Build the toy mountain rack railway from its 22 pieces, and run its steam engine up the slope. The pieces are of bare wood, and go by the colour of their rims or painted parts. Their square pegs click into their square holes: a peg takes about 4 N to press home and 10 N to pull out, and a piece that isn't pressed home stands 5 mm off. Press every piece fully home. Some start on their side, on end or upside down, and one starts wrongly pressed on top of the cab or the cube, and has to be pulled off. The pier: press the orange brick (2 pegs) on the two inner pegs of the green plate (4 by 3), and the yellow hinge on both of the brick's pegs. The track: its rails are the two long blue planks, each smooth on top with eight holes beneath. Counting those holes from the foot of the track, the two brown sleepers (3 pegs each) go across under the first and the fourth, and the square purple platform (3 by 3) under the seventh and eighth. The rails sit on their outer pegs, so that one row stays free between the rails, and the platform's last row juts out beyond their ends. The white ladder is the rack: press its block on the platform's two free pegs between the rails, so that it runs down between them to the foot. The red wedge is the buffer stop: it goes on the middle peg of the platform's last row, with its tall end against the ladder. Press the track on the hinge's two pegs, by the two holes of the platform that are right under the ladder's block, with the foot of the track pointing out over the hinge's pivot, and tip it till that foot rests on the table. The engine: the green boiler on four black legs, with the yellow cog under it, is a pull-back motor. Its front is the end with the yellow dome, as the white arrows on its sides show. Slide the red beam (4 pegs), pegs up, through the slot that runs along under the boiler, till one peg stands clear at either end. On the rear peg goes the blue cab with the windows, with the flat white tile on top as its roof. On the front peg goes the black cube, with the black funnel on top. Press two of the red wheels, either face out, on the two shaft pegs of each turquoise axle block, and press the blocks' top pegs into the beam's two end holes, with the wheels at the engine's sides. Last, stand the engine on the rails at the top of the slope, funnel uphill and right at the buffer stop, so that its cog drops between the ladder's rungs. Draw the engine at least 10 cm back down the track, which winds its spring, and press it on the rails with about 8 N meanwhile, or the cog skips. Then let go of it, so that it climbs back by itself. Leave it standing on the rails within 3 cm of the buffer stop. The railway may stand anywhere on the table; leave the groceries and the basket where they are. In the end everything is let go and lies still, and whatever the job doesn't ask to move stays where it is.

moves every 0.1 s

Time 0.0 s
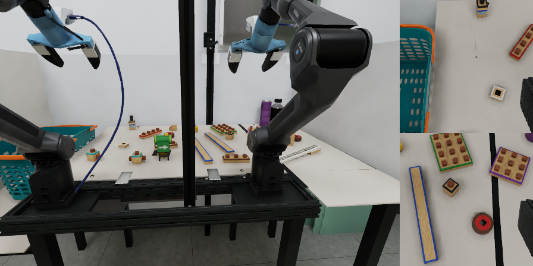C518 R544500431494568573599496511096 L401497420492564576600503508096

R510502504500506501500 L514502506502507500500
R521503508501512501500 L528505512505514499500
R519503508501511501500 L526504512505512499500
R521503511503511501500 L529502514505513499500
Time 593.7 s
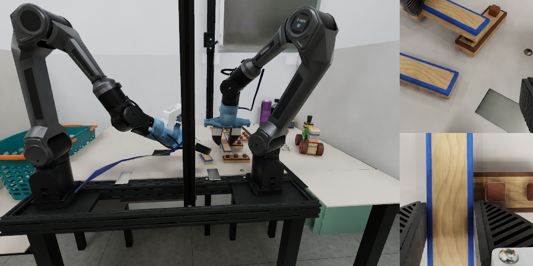C518 R525569432497591540600502503031 L502560399571550550559497420095

L509499499505499499500
L507498499504499499500
L504498500503499499500
L502497501
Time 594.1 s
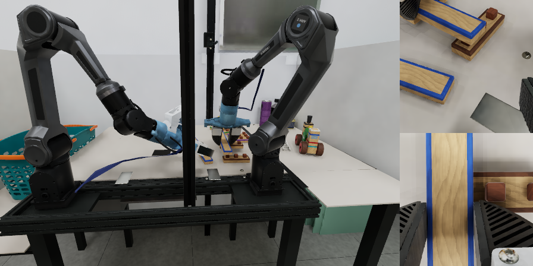C518 R525569432497591540600502503031 L503561399570548552560499420095

L502497501
L502497501
L501497501
L501497501
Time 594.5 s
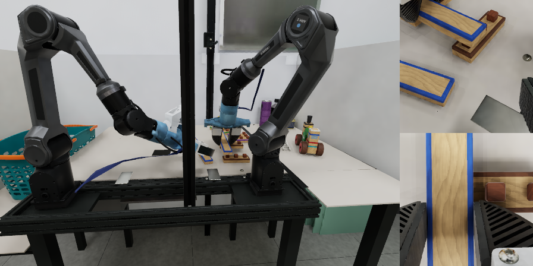C518 R525569432497591540600502503031 L504560399570547553560499420095

hold
hold
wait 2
R501501500499499499490
R502503500
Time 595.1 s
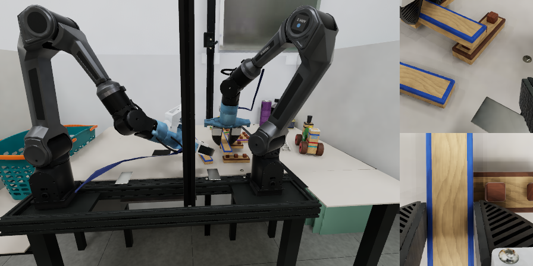C518 R525569432497591540600502504031 L504560399570547553560500420095

R501503501
R501504500
R500504500
R499505501
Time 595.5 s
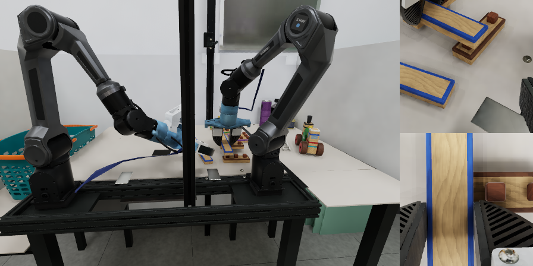C518 R526570432498592540600501504031 L504560399570547553560500420095

R499505501
R498505502
R498505502
R498505503
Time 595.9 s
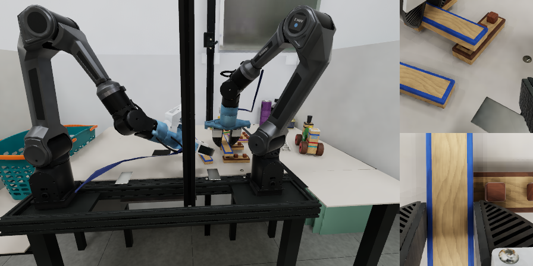C518 R526571432498592540600501504031 L504560399570547553560500420095

R499504502
R499504501
R500504501
R500504500
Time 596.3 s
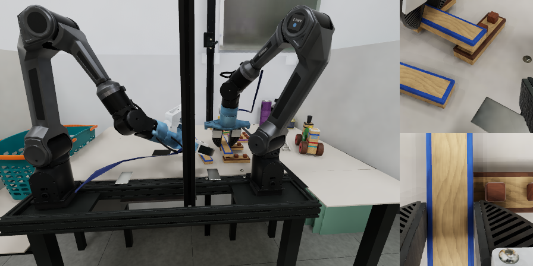C518 R525571432497592540600501505031 L504560399570547553560500420095

R499502501
hold
hold
hold
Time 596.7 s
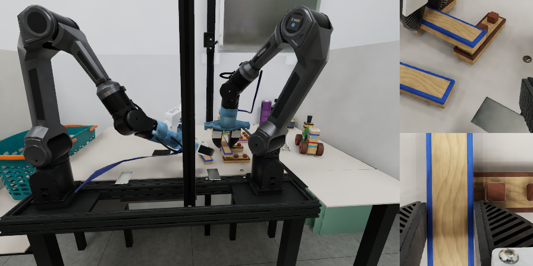C518 R525572432498592539600501504031 L504560399570547553560500420095

hold
R499500500501499501490
R498500499501498501490
R499502499
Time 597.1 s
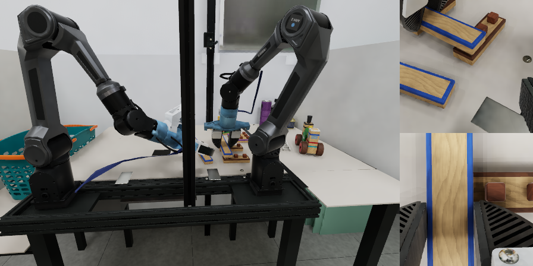C518 R525572432497592540600501505031 L504560399570547553560500420095

R499504499
R501507496499499500490
R502510493498499499490
R504513488497500498490
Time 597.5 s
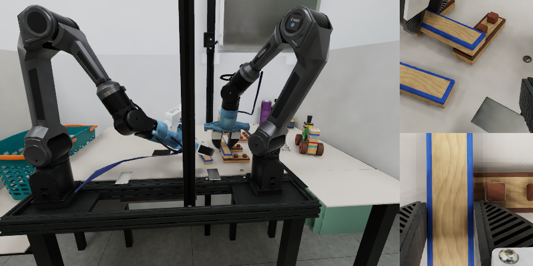C518 R525573432496591540600502506031 L504560399570547553560500420095

R506517483497500497490
R508515486495501499490
R510514488493501500490
R508514488492500498490
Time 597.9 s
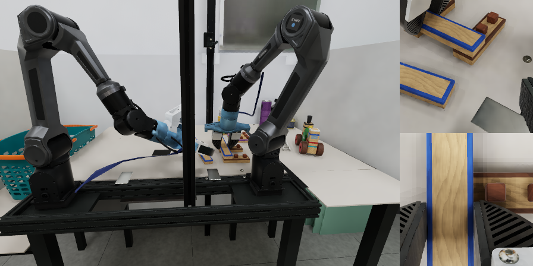C518 R525573432494591541600503507031 L504560399570547553560500420095

R506513488491500496490
R504512487494501494490
R504511487496501493490
R506511487496502496490
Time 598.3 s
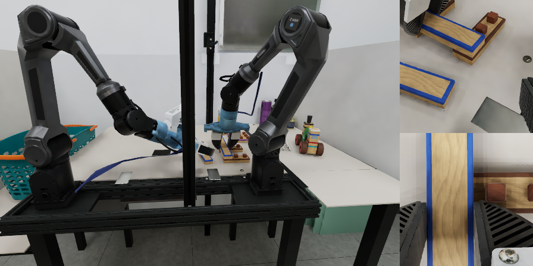C518 R525573432496591541600501506031 L504560399570547553560500420095

R508511488495502499490
R508511488495501499490
R507511487495500498490
R504503494498500499490
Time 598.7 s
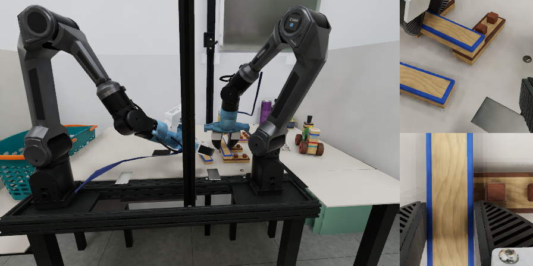C518 R525573432496591541600502506031 L504560399570547553560500420095

R501495502501500500490
R501497501
R501498499
R501498499
R501498499
R501498499
R501498499
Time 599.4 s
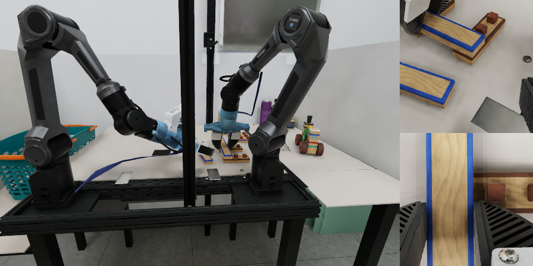C518 R525573432496591541600502506031 L504560399570547553560500420095

R501498499
hold
hold
hold
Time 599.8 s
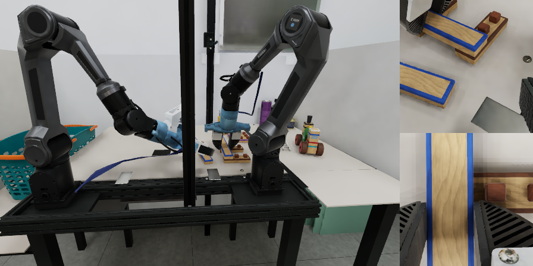C518 R526573432497592540600501505031 L504560399570547553560500420095

R499499501
R499499502
R499499502
R499494501
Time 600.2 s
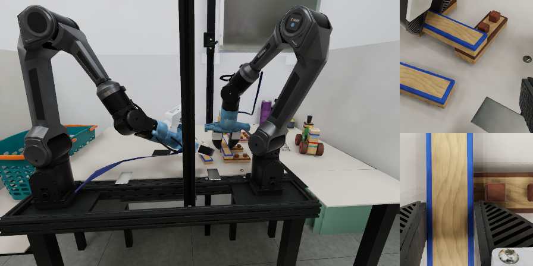C518 R525573432497592540600501506031 L504560399570547553560500420095

R500488500
R501484499
R502483499
R502489499
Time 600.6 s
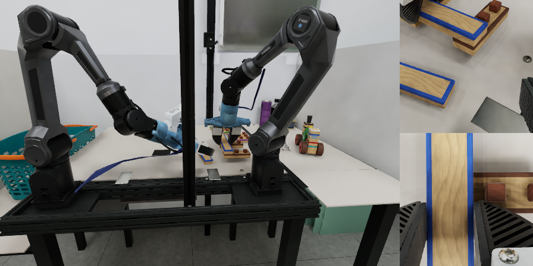C518 R525568432496591541600502506031 L504560399570547553560500420095

R501495499
hold
hold
hold
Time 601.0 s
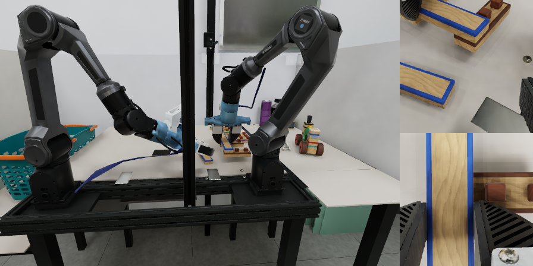C518 R525567432496592540600501506031 L504560399570547553560500420095

hold
R511495504501500501490 L503501514502502499500
R521490507503499502490 L506501529504504497500
R525488507504498502490 L507503536505504496500
R527494507503498501490 L507506538504504496500
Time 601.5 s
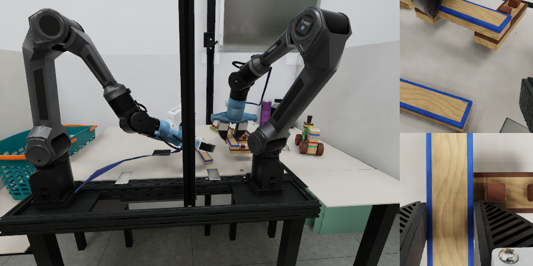C518 R532564434495591542600503505031 L506560408573542553558501418095

R530502507501498499490 L507506539503503497500
R531507507 L508505538502502497500
R523512505499498498490 L509504540501502496500
R514517503498497499490 L509504542501502495500
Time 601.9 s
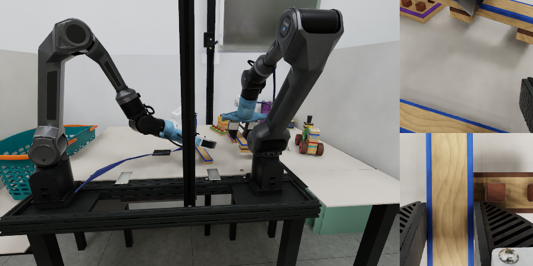C518 R541565436495591542600502507031 L508562421576539552556501417095

R509520501 L508504541500502495500
R505515500 L507504540500503496500
R502509500 L507504541500503496500
R501506501 L506504539501504496500
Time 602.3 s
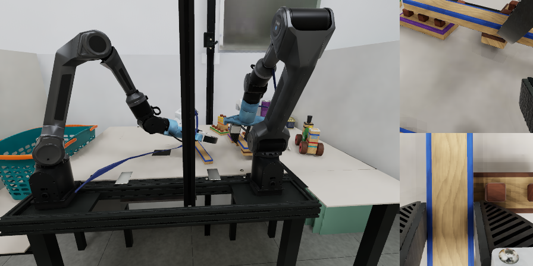C518 R542568436494591540600502509031 L510563436579535551555499416095

R501505500 L506505540501505496500
R501505500 L505505538501506496500
R500505500 L504504534501506497500
R500504500 L503504525500506497500
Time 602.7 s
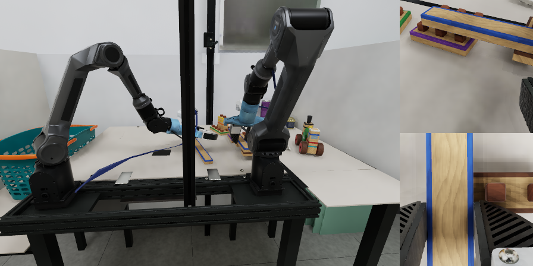C518 R542568436494591540600502509031 L512564447582531548550499414095

R500503500 L502504520500506498500
L502504517501506498500
L501504514501506499500
L501503512500505499500
